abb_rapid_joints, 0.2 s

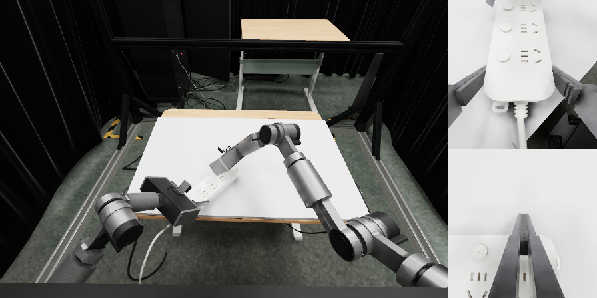R joints 151 -109 -99 -39 16 70 -28, 663 30 24, 39 43 -81, 74 -68 -1, 0. L joints -92 -93 137 -119 4 78 -3, 526 91 20, 52 -48 -71, -68 -73 0, 66. Torso joints 437. Base. Head 0 45. Camera 142 0 626, 71 1 -71, 1 -100 -1
T_ROB_R: MoveAbsJ [151.3,-108.8,-99.0,-38.9,15.7,70.3,-27.9], vmax, fine, tool0;
T_ROB_R: g_MoveTo 0.0;
T_ROB_L: MoveAbsJ [-91.8,-93.3,137.3,-119.5,4.1,78.3,-3.4], vmax, fine, tool0;
T_ROB_L: g_MoveTo 66.4;
Set_torso [436.9];
Set_base [0.0,0.0,0.0];
Set_head [0.0,45.0];

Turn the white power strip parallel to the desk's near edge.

T_ROB_R: MoveAbsJ [150.4,-108.1,-99.1,-41.5,15.7,72.4,-27.9], vmax, fine, tool0;
T_ROB_L: MoveAbsJ [-92.7,-92.8,136.9,-119.3,1.9,78.3,-2.1], vmax, fine, tool0;
T_ROB_L: g_MoveTo 50.3;
Set_head [0.0,44.9];
